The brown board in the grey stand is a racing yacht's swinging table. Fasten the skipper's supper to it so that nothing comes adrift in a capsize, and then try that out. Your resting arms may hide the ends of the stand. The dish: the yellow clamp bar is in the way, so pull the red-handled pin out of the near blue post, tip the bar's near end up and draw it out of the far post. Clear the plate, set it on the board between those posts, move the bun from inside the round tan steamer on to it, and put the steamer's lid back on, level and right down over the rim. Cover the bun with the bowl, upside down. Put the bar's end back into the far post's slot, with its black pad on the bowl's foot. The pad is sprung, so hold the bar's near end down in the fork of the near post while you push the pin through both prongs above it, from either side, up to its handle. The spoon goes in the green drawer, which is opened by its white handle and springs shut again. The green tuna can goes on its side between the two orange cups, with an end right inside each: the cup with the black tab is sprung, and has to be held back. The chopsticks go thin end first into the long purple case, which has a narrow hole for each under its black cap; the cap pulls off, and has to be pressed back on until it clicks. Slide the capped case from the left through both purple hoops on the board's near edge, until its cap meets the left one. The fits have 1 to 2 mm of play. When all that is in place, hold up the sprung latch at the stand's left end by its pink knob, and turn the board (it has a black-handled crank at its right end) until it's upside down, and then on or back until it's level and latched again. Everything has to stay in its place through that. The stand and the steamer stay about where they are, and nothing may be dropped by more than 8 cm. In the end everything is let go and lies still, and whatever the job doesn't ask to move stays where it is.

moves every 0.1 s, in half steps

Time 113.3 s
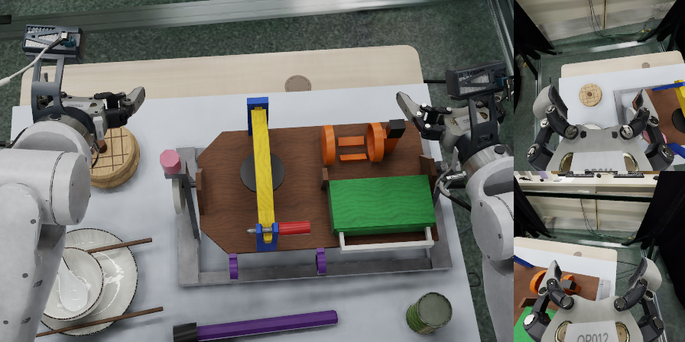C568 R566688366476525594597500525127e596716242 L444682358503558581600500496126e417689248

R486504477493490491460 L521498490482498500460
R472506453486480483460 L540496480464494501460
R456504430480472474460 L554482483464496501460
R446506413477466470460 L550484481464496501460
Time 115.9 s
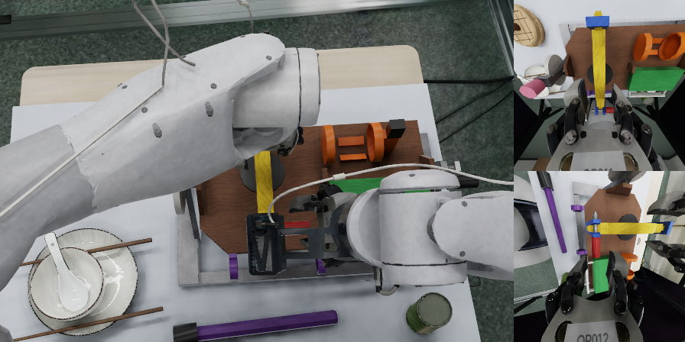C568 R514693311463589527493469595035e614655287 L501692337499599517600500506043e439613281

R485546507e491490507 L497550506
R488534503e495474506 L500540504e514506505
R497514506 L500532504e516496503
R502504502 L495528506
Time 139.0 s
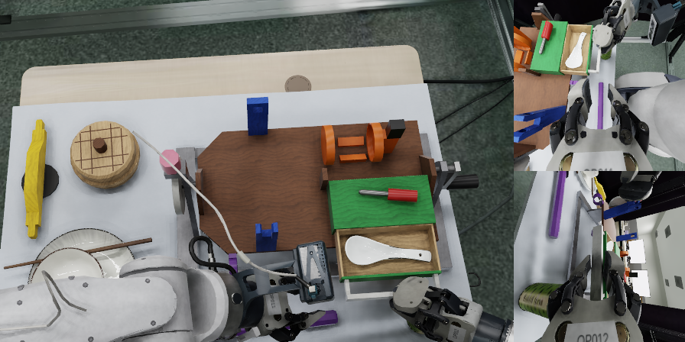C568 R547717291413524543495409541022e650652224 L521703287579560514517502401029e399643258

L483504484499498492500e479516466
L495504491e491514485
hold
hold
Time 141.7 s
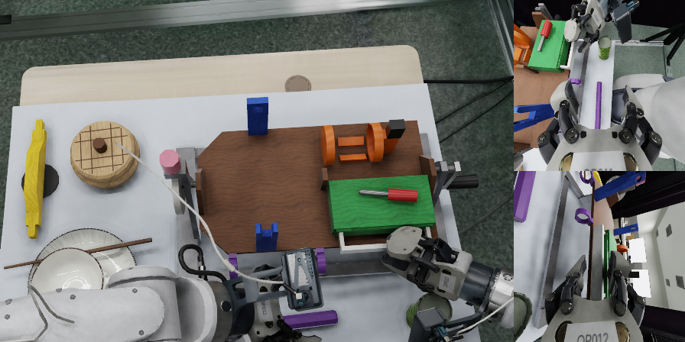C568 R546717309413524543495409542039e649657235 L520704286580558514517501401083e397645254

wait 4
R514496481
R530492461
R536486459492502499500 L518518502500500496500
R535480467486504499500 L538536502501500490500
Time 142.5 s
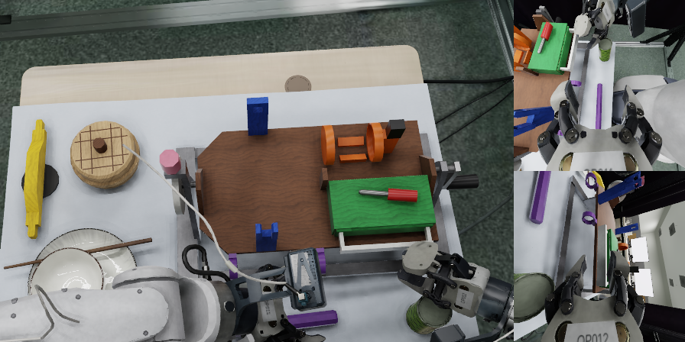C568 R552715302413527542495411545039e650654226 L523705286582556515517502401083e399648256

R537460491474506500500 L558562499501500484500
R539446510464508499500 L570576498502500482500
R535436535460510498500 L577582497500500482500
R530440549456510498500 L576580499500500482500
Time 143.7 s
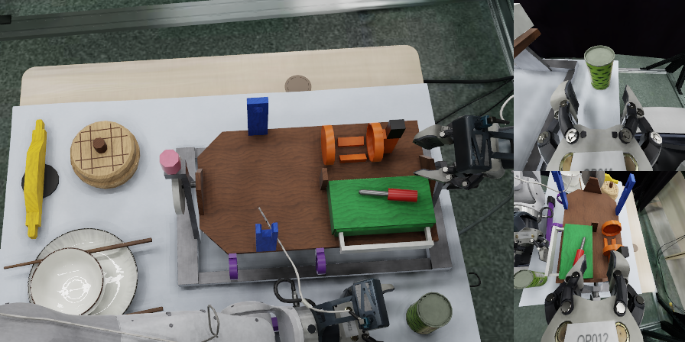C568 R554699339412548504497485599039e637647264 L557739287595526518518501402083e429683265

R525492601465504489500e305298659
R549488603474508481500e281326636
R566478592490510477500e327374588
R563472576504510476500e385420546
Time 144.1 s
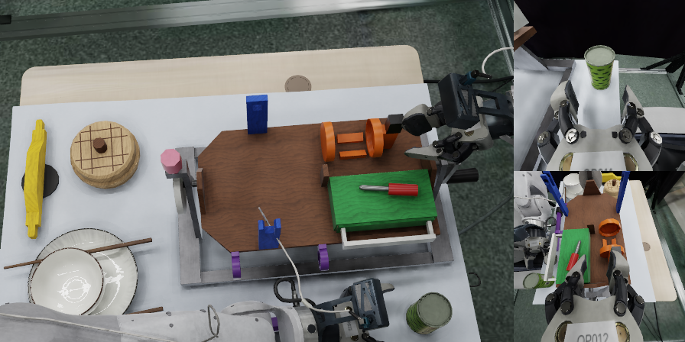C568 R555700349414550496497502600038e614626283 L557739288595526518518501402083e429683265

R542476550509506485500e451464514
R513496509
R504506498
hold
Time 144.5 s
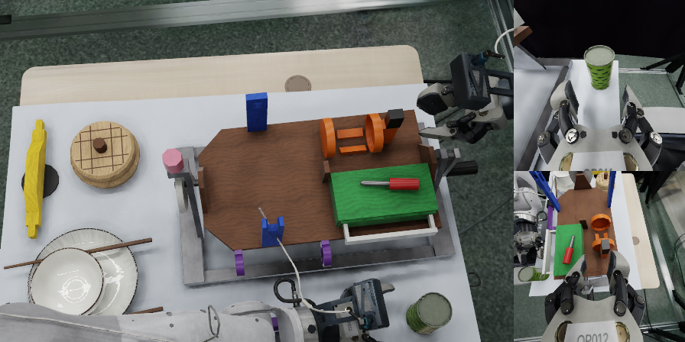C568 R558698352416554499498500600039e608622285 L557739287595526518518501402083e430684265

hold
R495506510500512498500 L530504505
R488510521500522498500 L557510509
R481514512498514500500 L563510510
R478518504498506500500 L555512513
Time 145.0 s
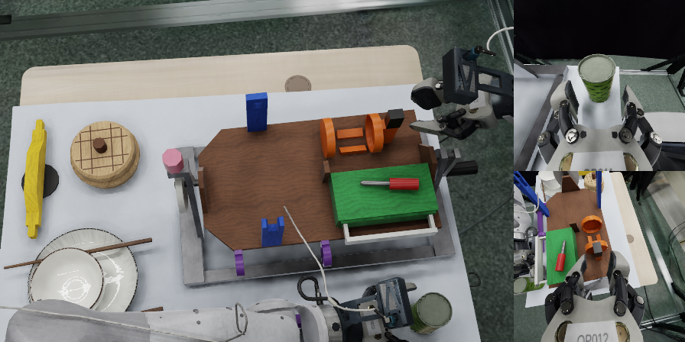C568 R555699356416554508509499600039e606620285 L568741288595526517517502401083e439686267

R476522502 L543510512
R474522500e473502514 L535508511
R472520499e471504513 L517506508
R474522500 L506502505
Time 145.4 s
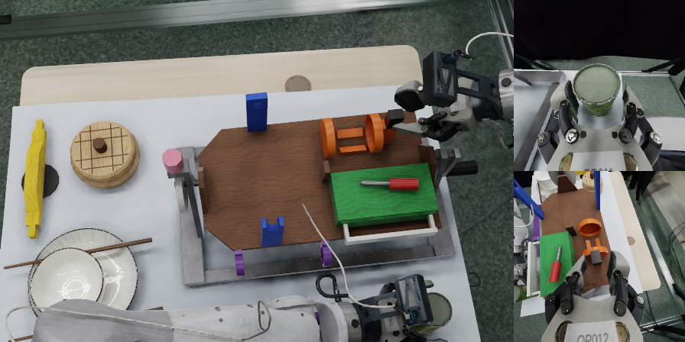C568 R550703357416554509510500599039e601621287 L573742290595526517517502402083e445688267

R484516497
R494508497
hold
hold
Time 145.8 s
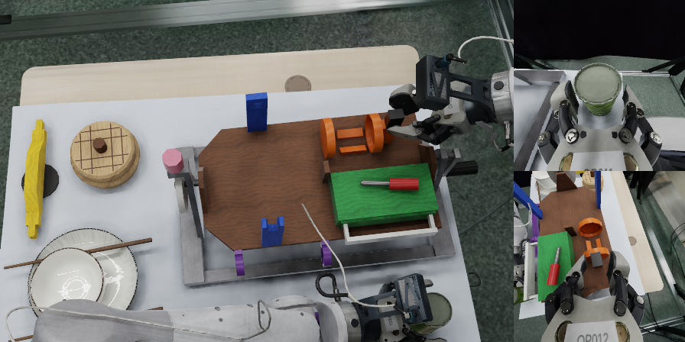C568 R549704357416554508510500600039e600622288 L573742290595526517518501402083e445688267

hold
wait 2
R500500500500500500461 L500500500498500502460
R500500500500500500461 L500500500498500502460
R500500500500500500475 L500498500500500500460
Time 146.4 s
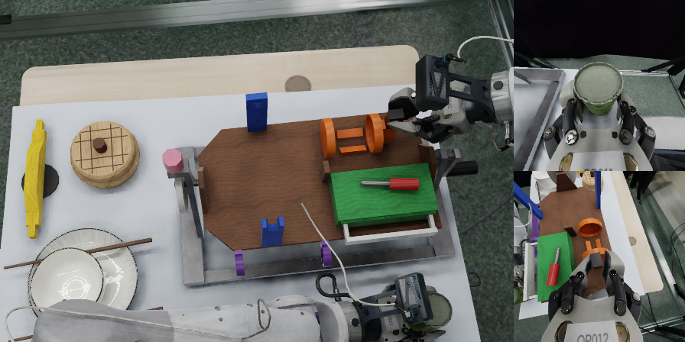C568 R549704357416554508510500600021e600622288 L573742290595527517518500402057e445688267

R500500498500500500480 L500498500502500498460
R500500498500500500480 L500498500502500498460
R500500500500500500480 L500498500500500500460
hold
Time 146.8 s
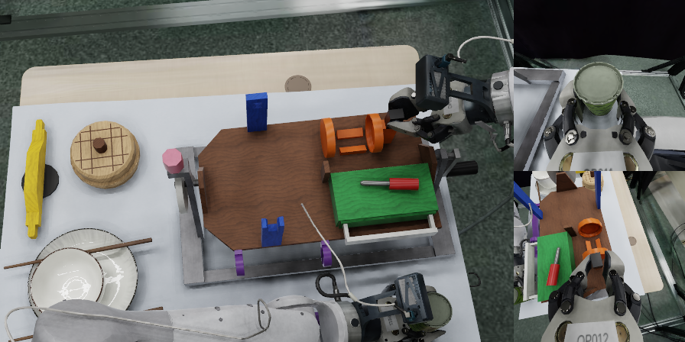C568 R549704357416554508510500600021e600622288 L573742290595527517518500402057e445688267

hold
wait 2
L498468500498500496490
L494440499495502493490
L486404497484506482490
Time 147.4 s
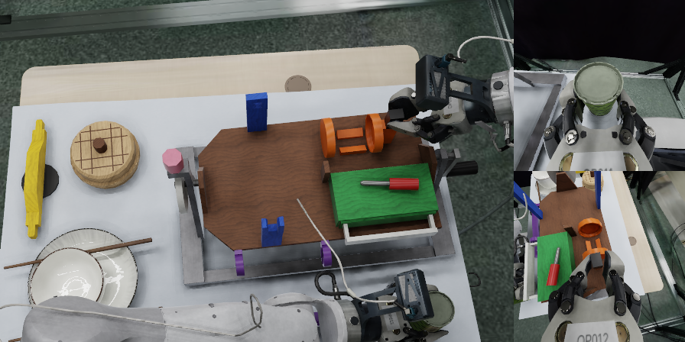C568 R549704357416554508510500600021e600622288 L572735289596525514516495401057e441686268

L479384492472512473490
L473378491469512471490
L472376493469512471490e451490485
L472380493467510471490e457496482
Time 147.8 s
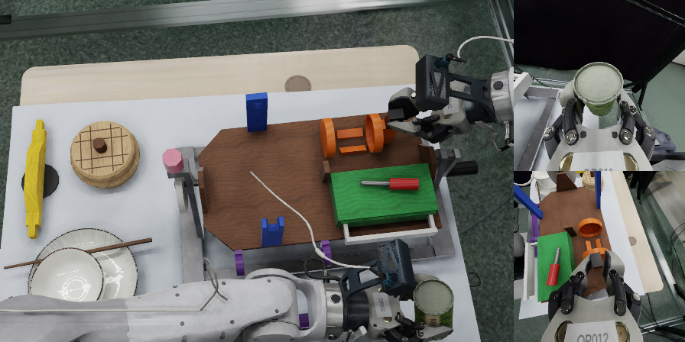C568 R549704357416554508510500600021e600622288 L567711286600507501503469405057e431682267

Re486496503 L470384499465506471490
Re486496503 L465396509466502475490
L464404519466498477490
R506500501 L459414532466492479490
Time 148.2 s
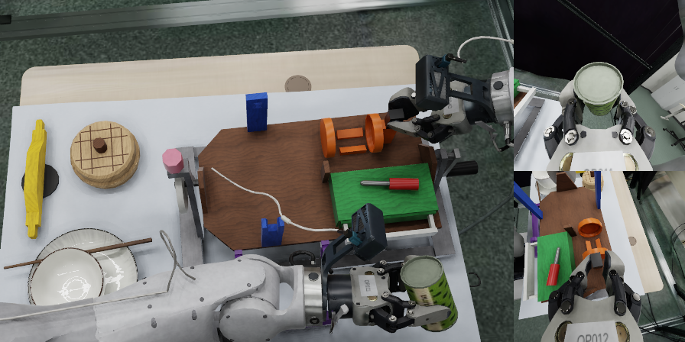C568 R549704357416554508510500600021e599621288 L560690289599489502495444417057e424680264

R512498501 L456422542465488483490
R518498502 L452436558463482487490e463500470
R522498502 L450442568463476489490e465502469
R522498504 L444452583461470492490
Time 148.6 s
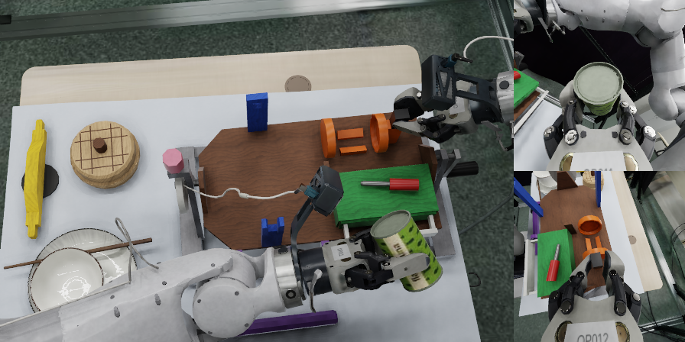C568 R551704357416554508509500600021e600622288 L552679300597483518499425434057e417680260

R522498504 L443460591460466498490
R522498504 L441464595462464500490
R524498504e498504502 L441462595462466498490
R524498504e496504504 L445466593462466500490e497500494
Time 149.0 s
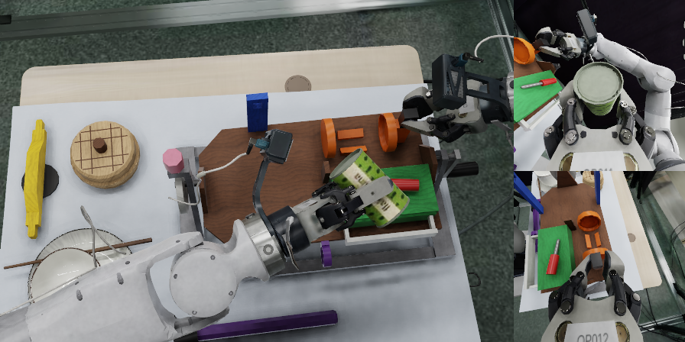C568 R555704357416554508509500600021e600623288 L538673322587496549514407466057e412676257

R522500504 L449468592462464500490e508508503
R516500503 L460474583460466498490
R510498505 L467480575458468500490
R508498503 L476486568458468502490
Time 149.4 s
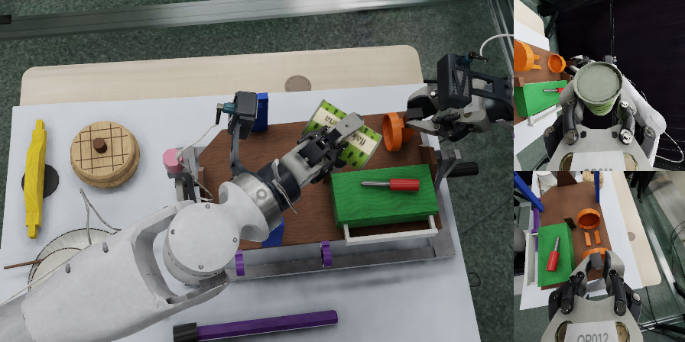C568 R556704357416554508509500600021e600623288 L530671337574514566520402499057e415677259

R508498503 L480490564460468502490
R508498503 L491502555458470502490
R508498503e486498505 L497508550458470502490
R508498503e484498505 L506516541456472502490
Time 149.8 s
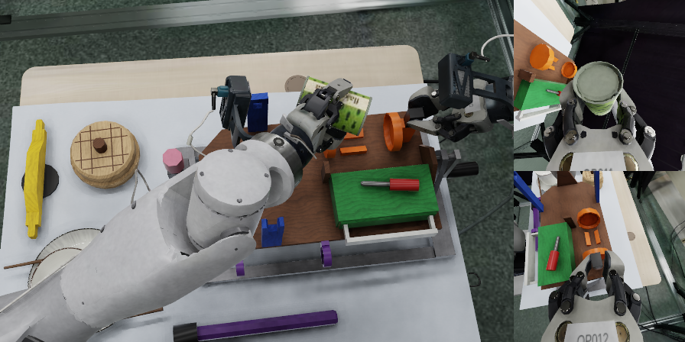C568 R556704357416554508509500600021e599623289 L528675348554544572519410540057e432680268

R506500503 L513522535453472504490
R506500503 L520530528453474504490e584474546
R506498503 L528536521454474502490e568452548
R506498503 L526544521453474508490
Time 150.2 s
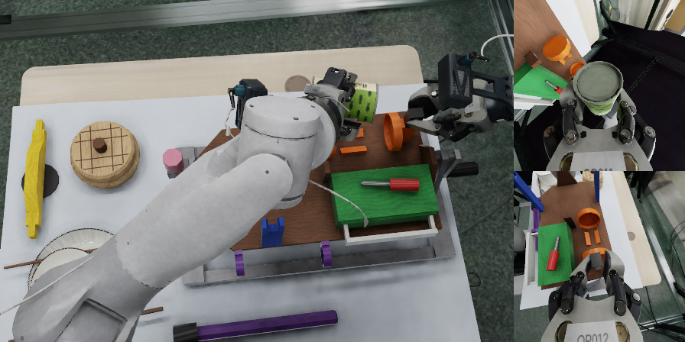C568 R556704357416554508509500600021e598623289 L532683352540569560510432572057e449676277

R506500503 L535548513451476508490
R506500503e487500505 L535548513451474506490
R506498503e484500505 L531550513451474506490e567422532
R506500503 L525548512457478504490e554420527
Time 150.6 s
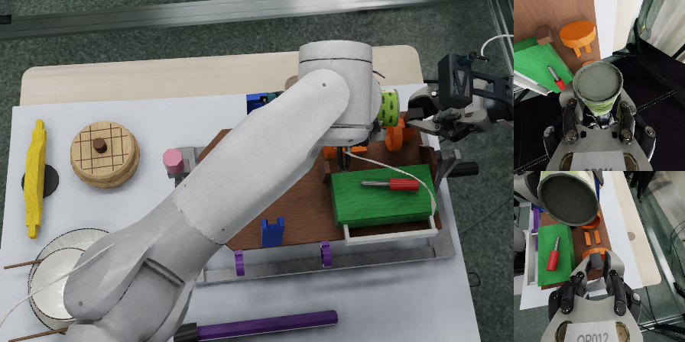C568 R556704357416554508509500600021e596623290 L540693353529588536497463593057e465665282

R506500503 L512544517465480509490
R506498503 L511542509475486506490
R506498503 L508538505486492503490
R506500503 L502536504494496501490e502482504
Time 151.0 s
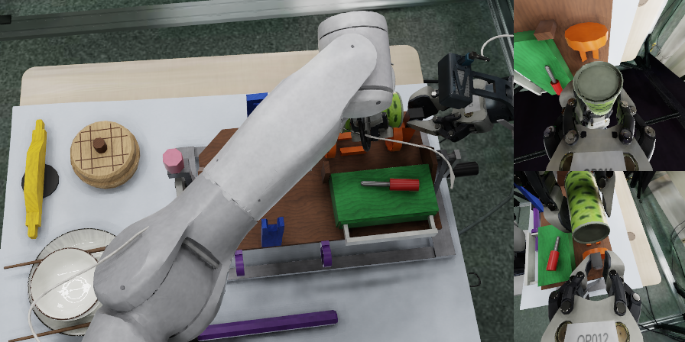C568 R556704357416554508509500600021e596623290 L542700355524594524490477597057e474658284

R506500503 L498534502e489486507
R506498503 L489520507
R506498503e492500503 L491506505
R506500503e492500503
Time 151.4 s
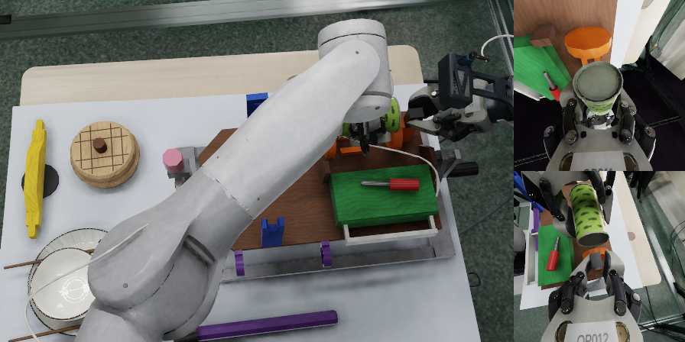C568 R556704357416554508509500600021e595623290 L542705355524594524490478597057e473656284

R506500503
R506498503
R506498503
R506500503
R506500503
R506498503
R510498503 L502502500500500498490
R514500503 L504502500501500494490
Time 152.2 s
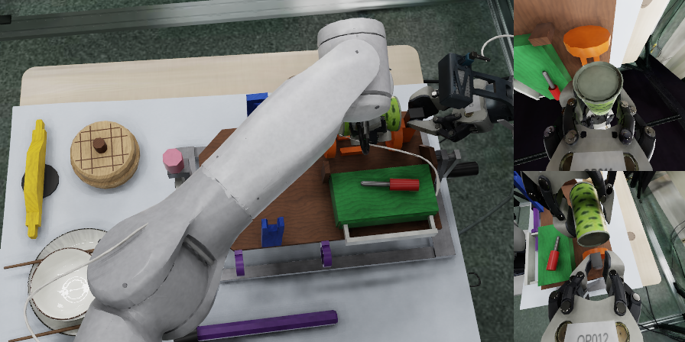C568 R557704357416554508509500600021e595623290 L543704355525594524490478597057e473656284

R512498503 L506502501501498494490
R510498503 L506504501501498494490e483490506
R510500503 L506506499e483486506
R508500503 L492510503
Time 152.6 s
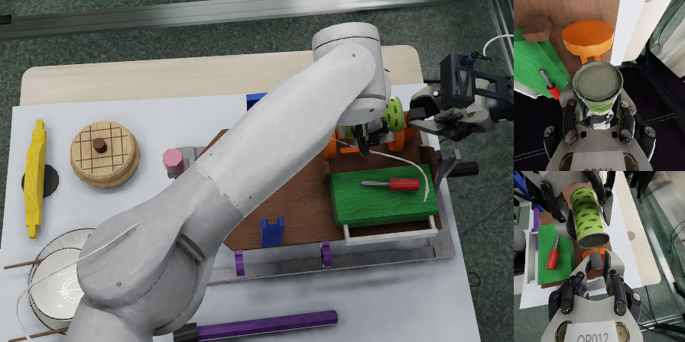C568 R557704357416554508509500600021e595623290 L544705355528593525488478597057e470655285

R508498503 L498512502
R508498503 L500512500
R508500503 L498514498
R508500503 L500516498e494492503
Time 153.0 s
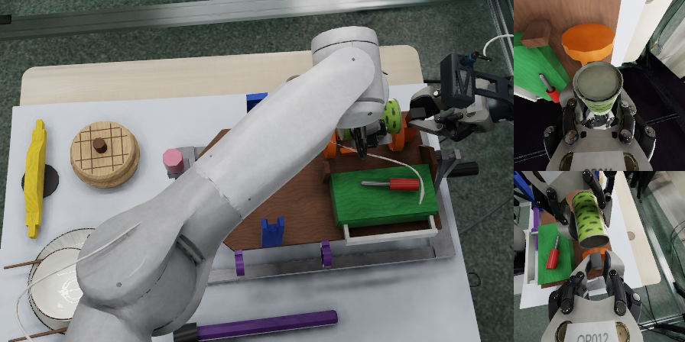C568 R557704357416554508509500600021e595623290 L543708355528593524488478597057e470655285

R508498503 L500510500e496490504
R508498503 L498502502
R506498503
R506498503
R508498503
R506498503
R506498503
R508498503
R506498503 L500520500
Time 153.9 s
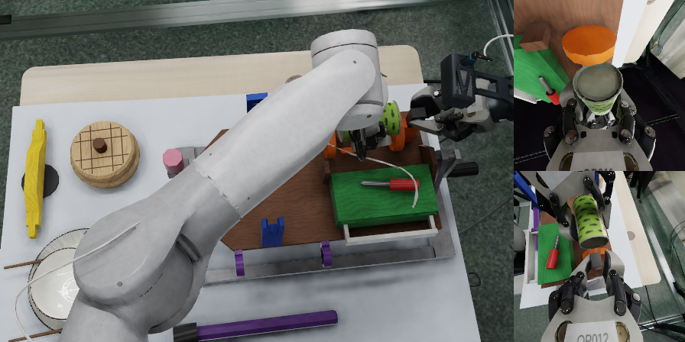C568 R557704357416554508509500600021e595623290 L543709355528593525488477597057e469655285

R506498503 L498540498502502500490
R508498503 L499554494
R506498503 L499554494500502502490
R506498503 L496536498
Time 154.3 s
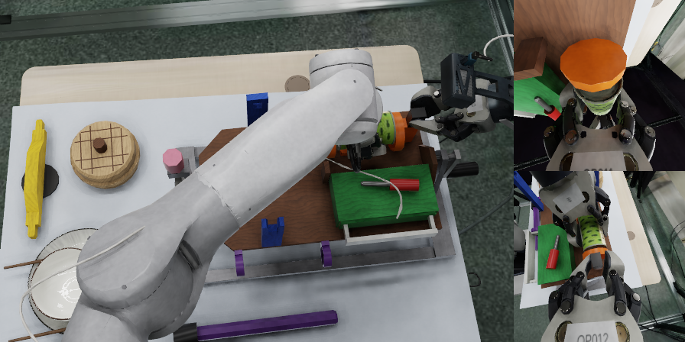C568 R557704357416554508509500600021e595623290 L543717355527593526490476597057e469658285

R506498503 L498522496
R506498503 L500514498
R506498503 L498516498
R506498503 L498510498
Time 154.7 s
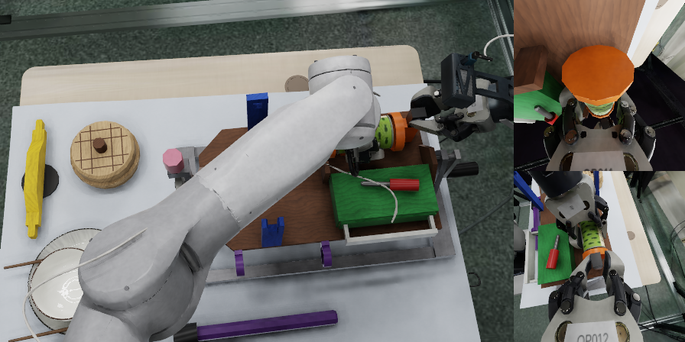C568 R557704357416554508509500600021e595623290 L543720355527593526490476597057e469659284

R506498503 L500506500
R504500502
hold
hold
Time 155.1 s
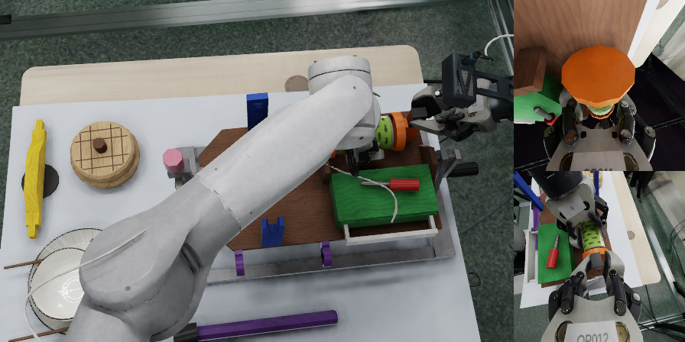C568 R558704358416554508509500600021e595623290 L543720355527593526490476597057e469659284

hold
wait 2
R500500500 L498502498500500500514
R496500500 L498502498500500500512
R496498502 L498502498498500500509
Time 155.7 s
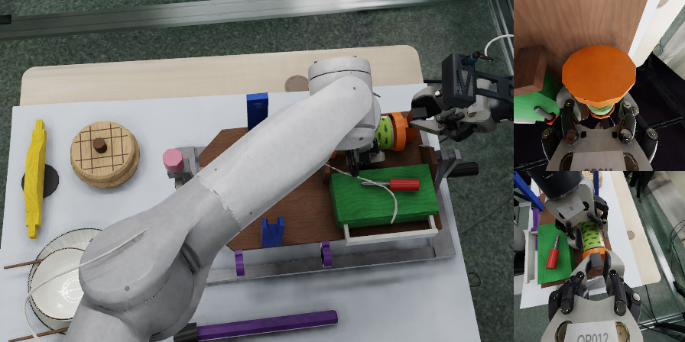C568 R557704358416554508510500600021e595623290 L543720355528593526490476597066e469659284

hold
L498480496
R496498500 L503454492
R496498500 L505438494
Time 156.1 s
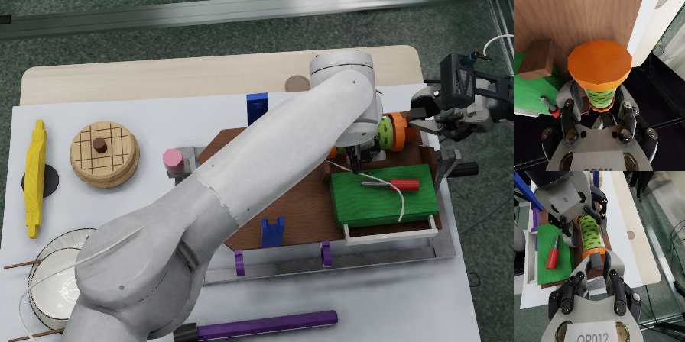C568 R557704357416554508510500600021e595623290 L543715353527593525490477597067e468658285

R496498502 L503440494
R492500499 L501430506513504493500
R490498499 L500418520525508488500
R488498499 L496408538536510485500
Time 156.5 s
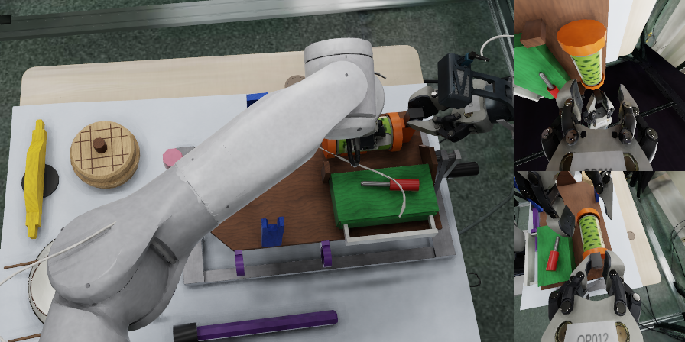C568 R556704357416554508510500600021e594622290 L543701356533588535492466594067e461655286

R486498499 L498404548544512484500
R486498499 L487424559545514490500
R486498499 L478448566547516496500
R486498499 L467480571544514504500
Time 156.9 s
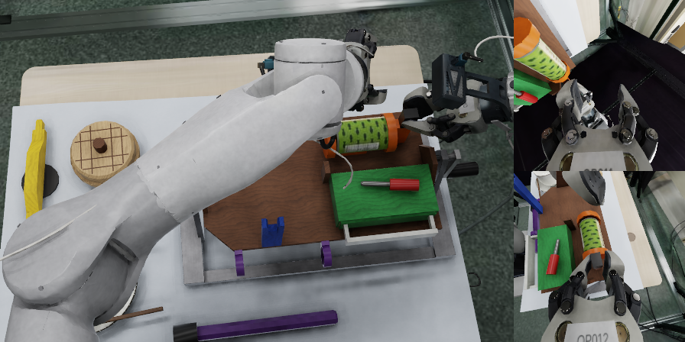C568 R554704357416554508510500600021e593621290 L540686370543569558499436577067e452653286

R486498497 L463500573539512510500
R484498497 L471508554527508509500
R484498497502502502490e480492500 L477508536516504505500
R488498497e484494501 L490502517508502503500
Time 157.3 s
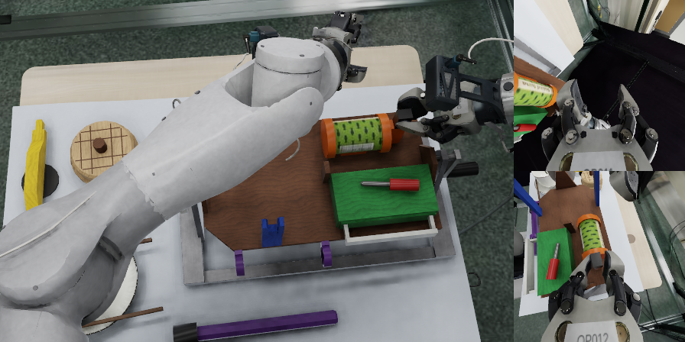C568 R552704357416554510511499599021e591621290 L536687380544560567506424564067e449653286

R496500498 L493500507
hold
hold
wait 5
R498498500498500500520 L495488487507508507487
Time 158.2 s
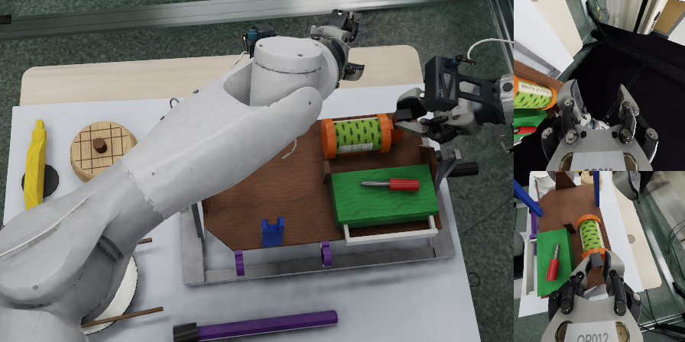C568 R552704357416554510511500599022e590620290 L535687380544559568508422563065e447652286

R498498500498500500520 L490476475517518512487
R498500500500498500516 L486462461526526521491
R498504498 L485456450530532525500
R518492496 L485454444532536527500
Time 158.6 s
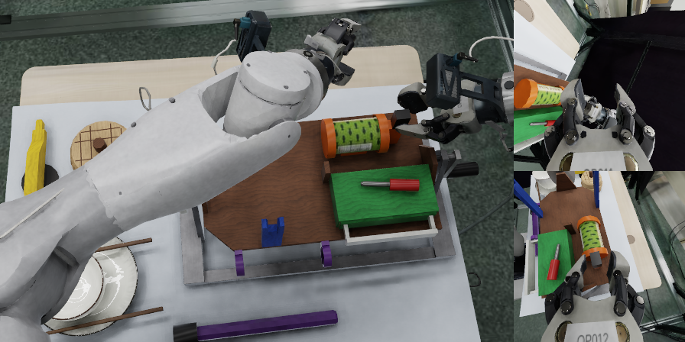C568 R552703357416553509511500599039e591620290 L531679373549552570530415543054e436647284

R537480493 L481458446531534529500
R540472480500498500500 L479466444529534529500
R533472465500494500500 L477468444527534531500e444466475
R513476423500484504500 L471476447527534533500e446466473
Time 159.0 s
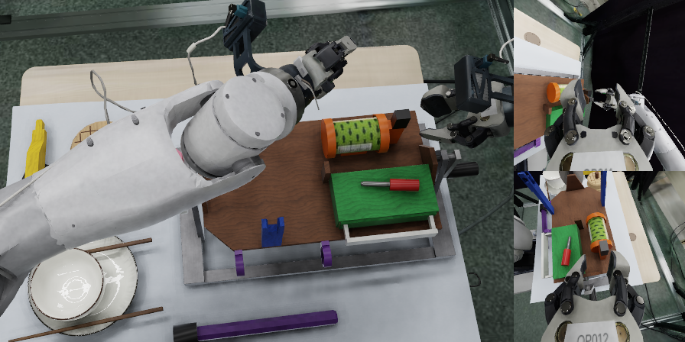C568 R559698350415553505506500600039e596615286 L526671362555548568556418512054e424639279

R496480389499476506500 L473478447525534530500
R488480374495474508500e555454449 L469484447525532532500
R487476376495474508500e563460444 L467484447525532534500
R483470378499474510500 L462488450523530536500
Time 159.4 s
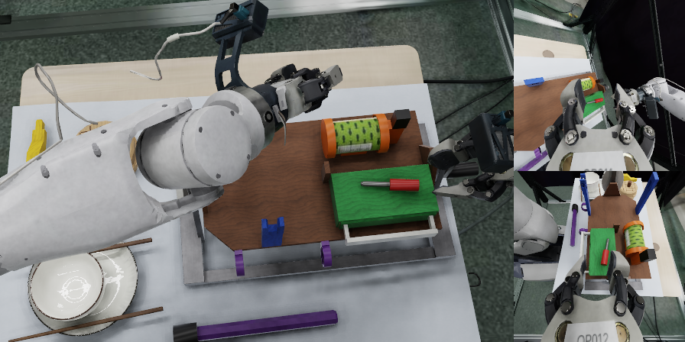C568 R559694325414549488487501599039e606607276 L520668352559550563574435482054e414630273

R483474376499474508500 L460490454523530538500
R485482380497476506500 L456494456523528538500
R482486386498476504500e539478449 L450496457523526538500
R475492397498480500500e532480455 L446500459520526540500
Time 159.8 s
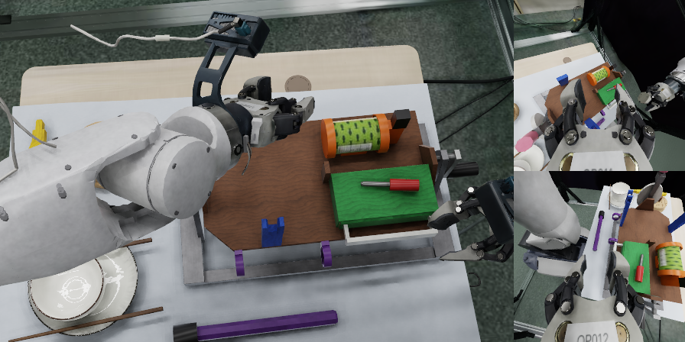C568 R556690301416547473471502596039e611600267 L510666343557557560582464457054e408621264

R464494406500482500500 L443500461520526542500
R460508416503484494500 L445502463520524542500e472482459
R455516424503486490500 L447502465518522540500e474488459
R448524435501490486500 L464500473512516525500
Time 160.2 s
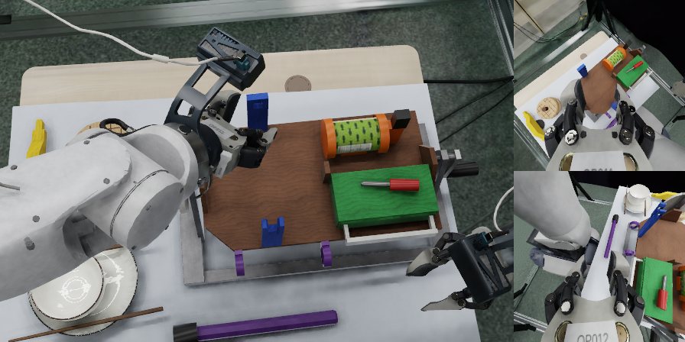C568 R547692286421551467462502593039e608595262 L499667336549564559580495440054e403616256

R441530444501492484500 L475498484508510517500
R434540454504496480500 L489502491503504508500
R429548461506498476500 L498500496
R423556469507500472500
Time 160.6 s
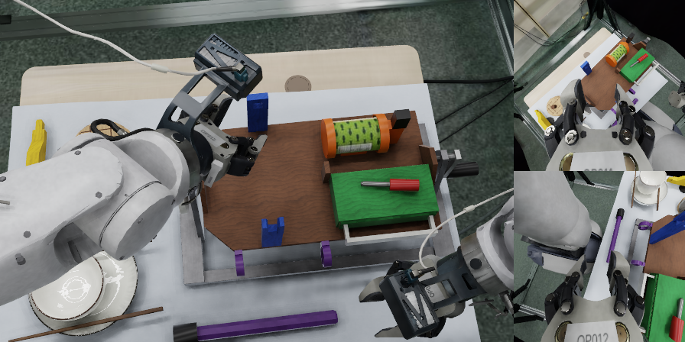C568 R533701280429564470464504593039e594591264 L497666335547565559578501437054e401615254

R418562478507502470500e407496524
R411570486507504467500e395506526
R404574493507506467500
R402576495509506467500
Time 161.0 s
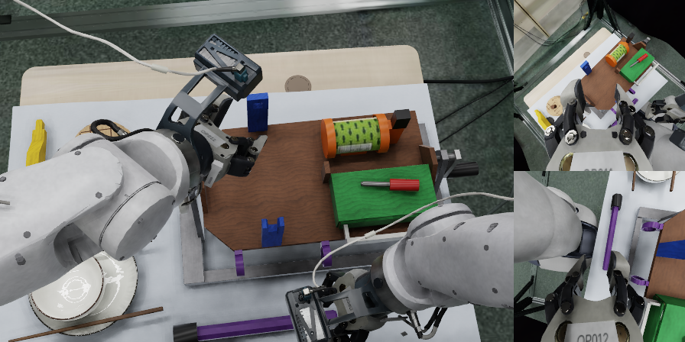C568 R514715280444580480474505596039e573592268 L497666335547565559578501437054e401615254

R401576501511506465500
R420560497509502473500e435538526
R438544496506500480500e480540538
R444536497503504484500
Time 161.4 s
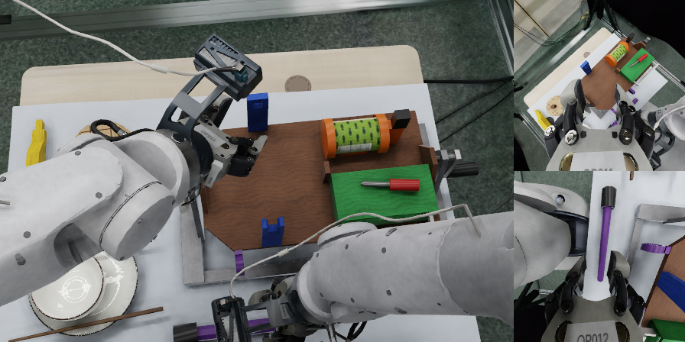C568 R500727282460591488480504598039e558598272 L497666335547565559578501437054e401615254

R444538499505504484500
R452536500505502486500e477544532
R456532500503502486500e496550542
R454528496501504488500
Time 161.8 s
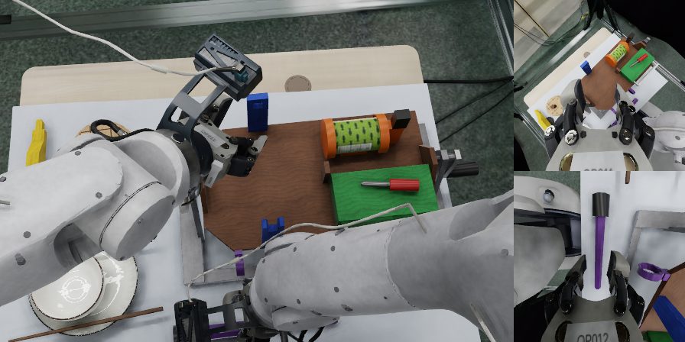C568 R491734284470595493484502599039e553606277 L497666335547565559578501437054e401615254

R454528496503504488500
R462528496503504488500e483548527
R466524499503502490500e499554536
R477514492
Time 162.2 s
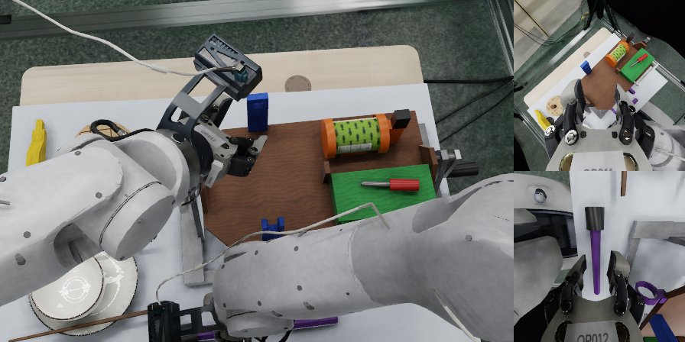C568 R485738284477597496487501599039e549614281 L497666335547565559578501437054e401615254

R489506493
R498502496
R498502496
R498502496
R500502496
R501502494
R501502494
R501502494
R501502494
R501502494
R500502496
hold
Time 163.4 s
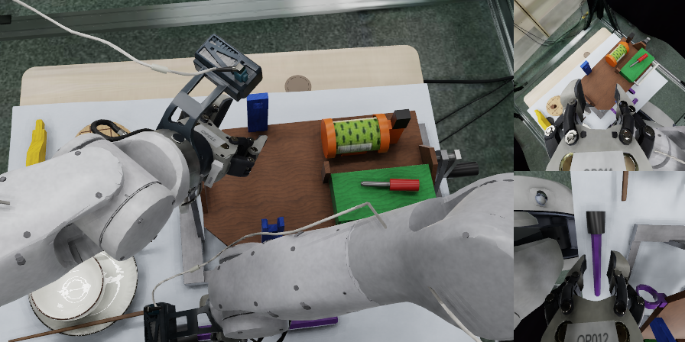C568 R484739284477597496487501599039e548615281 L497666335547565559578501437054e401615254

hold
hold
R502526496
R505552492
R507554495e513560535
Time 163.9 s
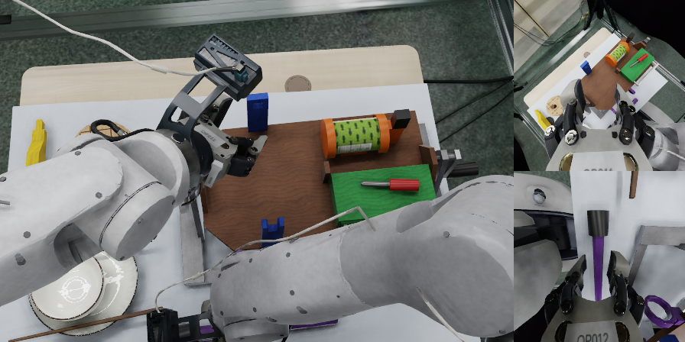C568 R484745283478597496486500599039e547619283 L497666335547565559578501437054e401615254

R504542498e526562541
R496534496
R498530496
R500518502e513530515
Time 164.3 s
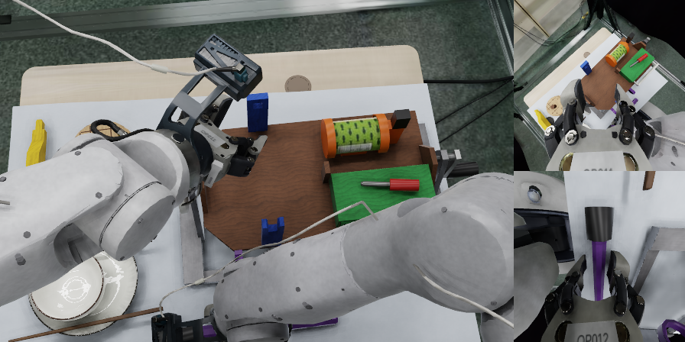C568 R485752282478597496486501599039e550628288 L497666335547565559578501437054e401615254

R500506502e517522514
hold
hold
R500500504
R500500504
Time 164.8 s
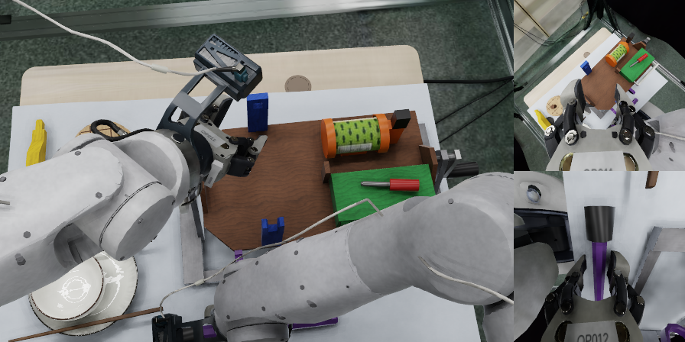C568 R485752282477597496486501599039e551630289 L497666335547565559578501437054e401615254

hold
hold
hold
R500500502500500500461
R500500502500500500461
